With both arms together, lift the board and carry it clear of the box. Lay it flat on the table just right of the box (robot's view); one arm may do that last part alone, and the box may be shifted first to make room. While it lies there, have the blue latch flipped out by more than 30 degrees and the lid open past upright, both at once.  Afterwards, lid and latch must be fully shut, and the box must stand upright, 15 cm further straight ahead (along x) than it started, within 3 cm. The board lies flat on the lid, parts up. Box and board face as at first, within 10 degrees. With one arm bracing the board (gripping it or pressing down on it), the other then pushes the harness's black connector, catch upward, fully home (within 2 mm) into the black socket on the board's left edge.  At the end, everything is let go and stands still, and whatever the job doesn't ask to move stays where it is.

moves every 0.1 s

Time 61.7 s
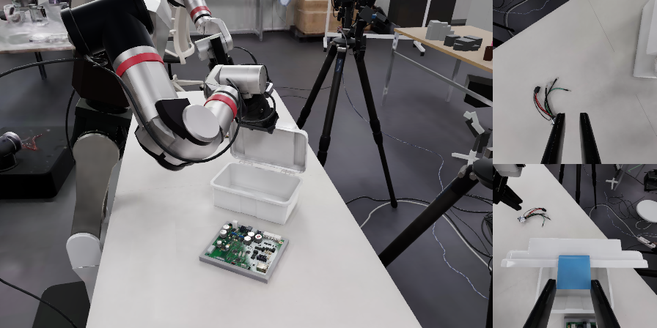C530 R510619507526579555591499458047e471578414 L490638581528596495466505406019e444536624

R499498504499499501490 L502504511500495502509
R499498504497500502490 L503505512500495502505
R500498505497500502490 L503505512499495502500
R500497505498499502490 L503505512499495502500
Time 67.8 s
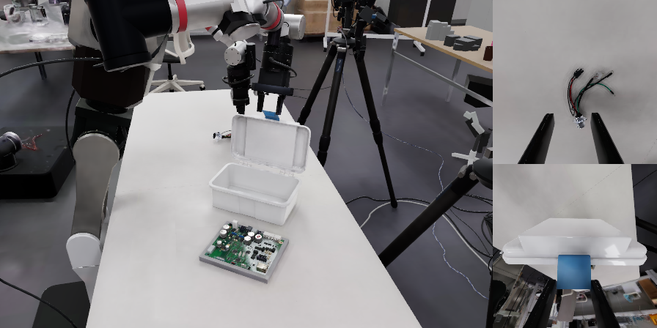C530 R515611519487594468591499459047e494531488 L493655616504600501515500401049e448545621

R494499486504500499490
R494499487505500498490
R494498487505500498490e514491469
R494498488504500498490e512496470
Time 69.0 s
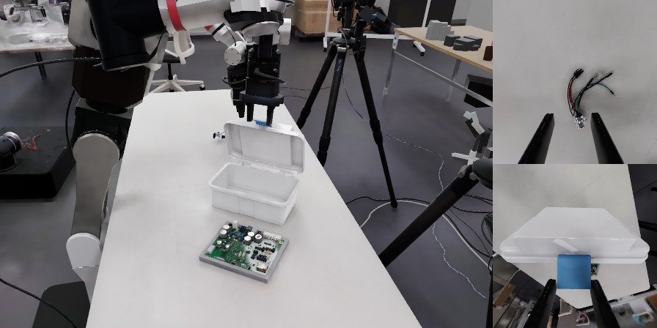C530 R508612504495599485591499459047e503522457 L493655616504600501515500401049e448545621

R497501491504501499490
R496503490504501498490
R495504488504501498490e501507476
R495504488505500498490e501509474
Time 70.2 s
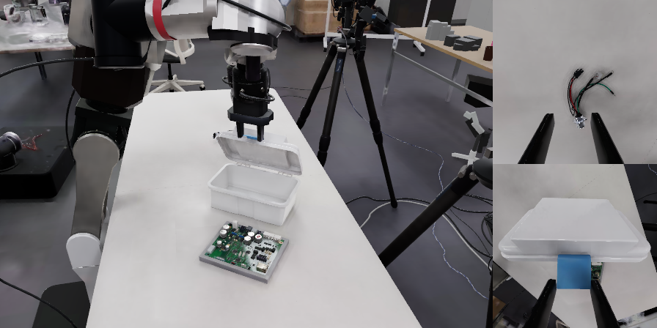C530 R501618491503600502591498459047e502526433 L493655616504600501515500401049e448545621

R496507489505501498490
R497506490504501499490
R497507491503501499490
R498508492504500498490
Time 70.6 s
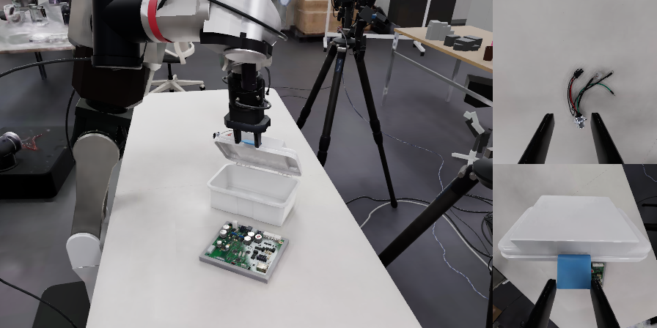C530 R500621488505600507591499458047e500527428 L493655616504600501515500401049e448545621

R497509490504500498490e492512480
R497509490504501498490e491513479
R497509491505501498490
R497509491505501498490
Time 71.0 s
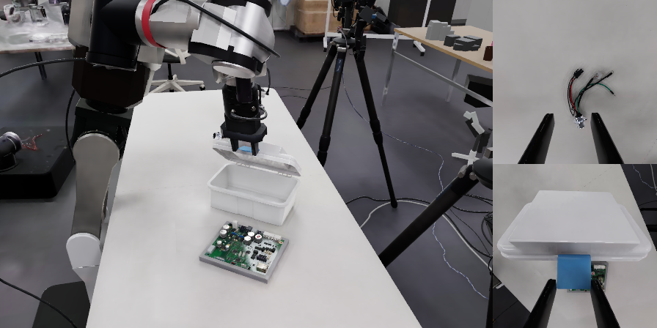C530 R498625483508599514591498459047e496532419 L493655616504600501515500401049e448545621

R498508492503501499490
R498509492503501499490
R498510492504500498490e490511483
R497511491504500498490e488513482
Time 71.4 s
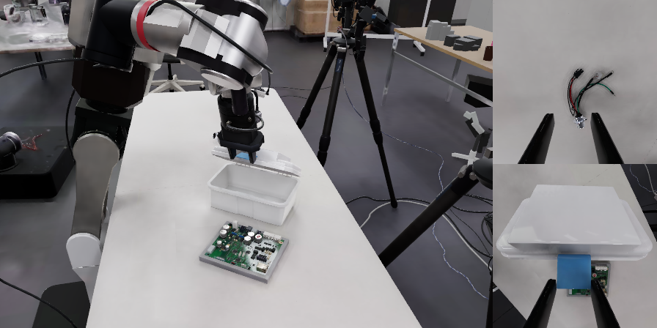C530 R496629480510598519591498459047e493535414 L493655616504600501515500401049e448545621

R498511492505501498490
R498511492505501498490
R498511492504501498490
R498509493503501499490
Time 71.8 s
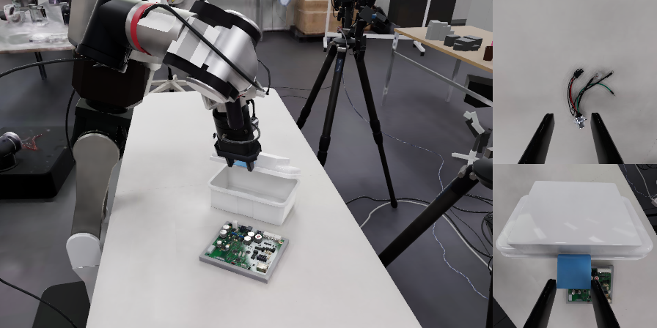C530 R495634478513596525591499458047e489538409 L493655616504600501515500401049e448545621

R499510493503500498490
R499512493504500498490
R499514493504501498490
R499513493503501498490
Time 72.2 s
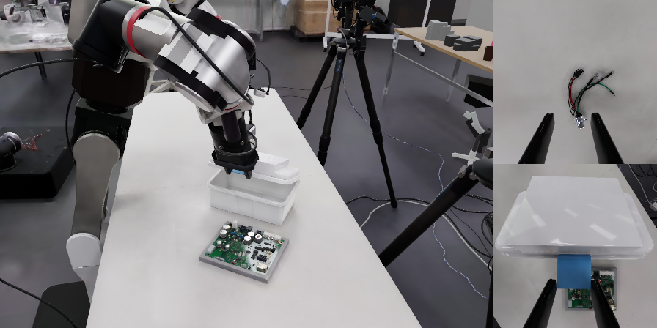C530 R494639476515594530591498458047e486541405 L493655616504600501515500401049e448545621

R499513493503501498490
R500513493504500498490e487511489
R500511493503500499490e488509490
R501511494503501499504
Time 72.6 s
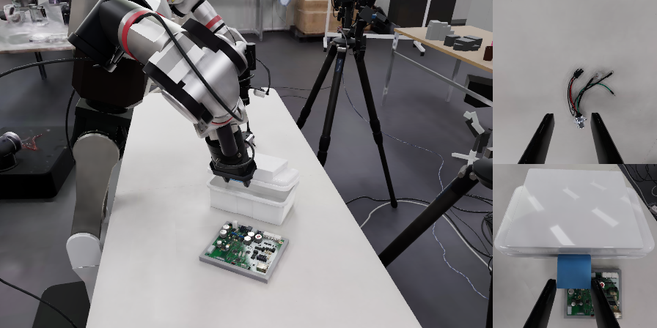C530 R493644474517592535591499459047e482545402 L493655616504600501515500401049e448545621

R501512495503501498500
R500513495504501498500
R500514495504501498500
R501509497
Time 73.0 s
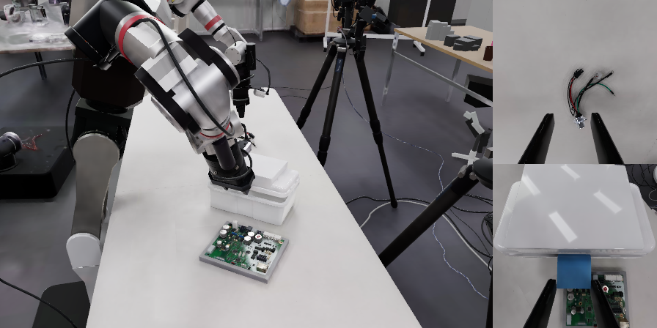C530 R492648472519590539591499458047e479549400 L493655616504600501515500401049e448545621

R502509497502501499500
R502512498504500498500
R501512497503500498500e483515493
R501512497503500498500e481517492
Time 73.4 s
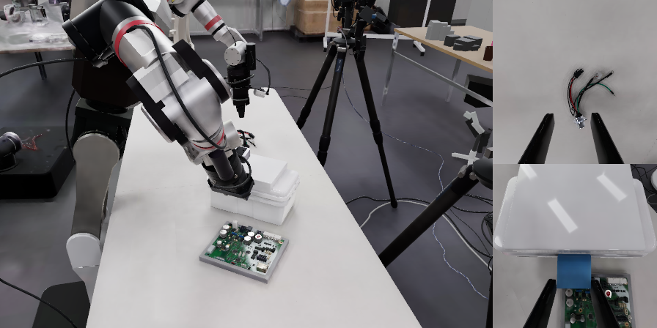C530 R492653472521587544591498459047e474553399 L493655616504600501515500401049e448545621

R501513497504501498500
R501512497503501498500
R507507498501501499490
R513503500
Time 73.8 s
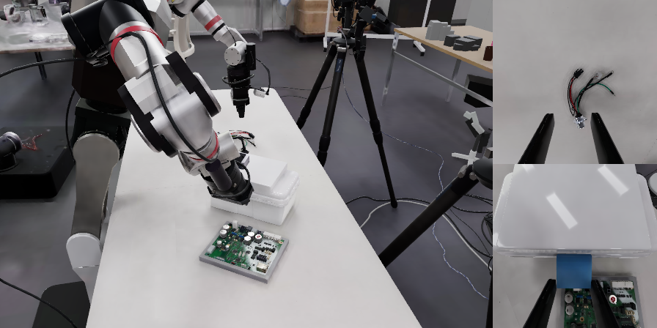C530 R493657472523585547591499458047e471558398 L493655616504600501515500401049e448545621

R518500501e501503502
R519499501e501503502
R518500501
R516500501
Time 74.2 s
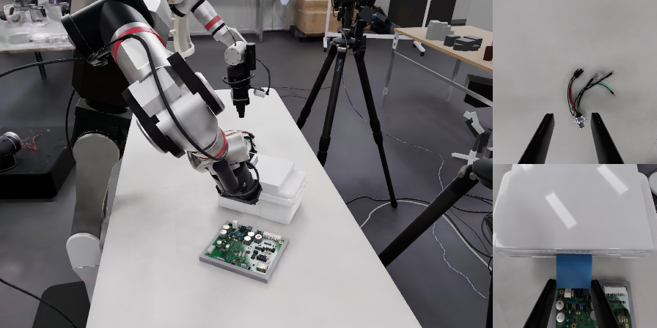C530 R499657473523586546591499458047e472558399 L493655616504600501515500401049e448545621

R516499501
R517499501
R519499502
R517499502
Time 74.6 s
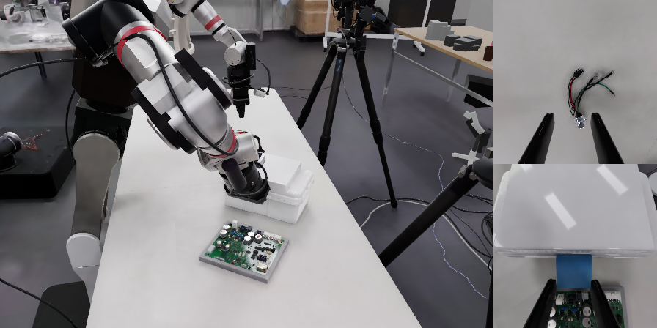C530 R504657474523586546591499458047e476557402 L493655616504600501515500401049e448545621

R516499502
R517499502
R519498502
R517498502
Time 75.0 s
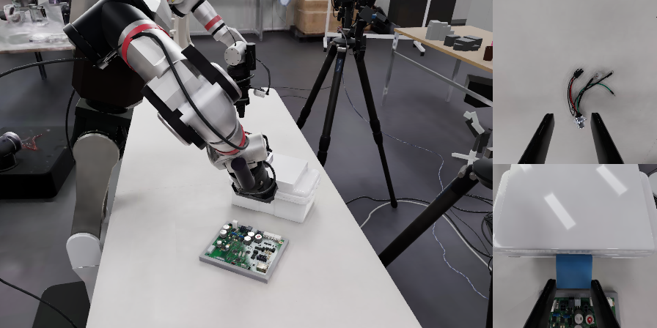C530 R509657475523586546591499458047e480556405 L493655616504600501515500401049e448545621

R517498502
R517499502
R519498503
R516498502
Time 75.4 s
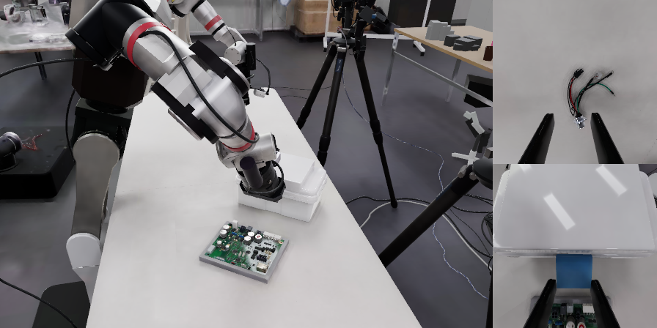C530 R514657476523586546591499458047e483555408 L493655616504600501515500401049e448545621

R516498502e505499505
R516499502
R517498502
R516498501
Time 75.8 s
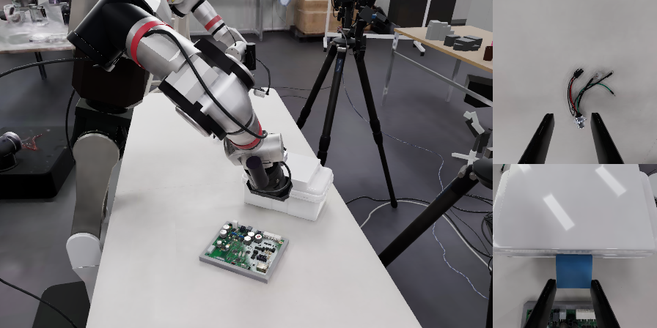C530 R519657477523586546591499458047e486555410 L493655616504600501515500401049e448545621

R513498501
R512498501
R512498501
R512498501
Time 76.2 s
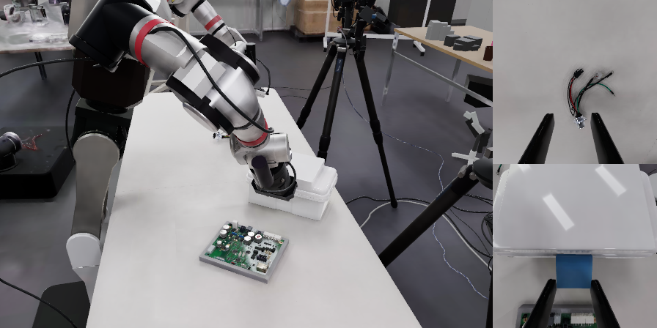C530 R522657477523586546591499458047e488553413 L493655616504600501515500401049e448545621

R511498501
R510498501
R510498501
R510498501
